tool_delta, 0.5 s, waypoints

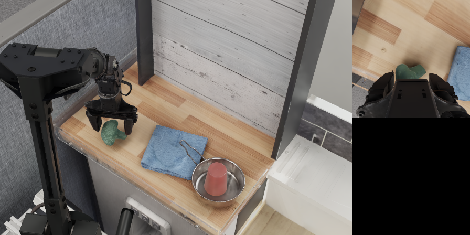R -123 728 617, 0 100 1, 99 0 -15, 54. Camera 771, 0 75 66, 100 0 0

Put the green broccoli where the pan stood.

R499496516500499498501
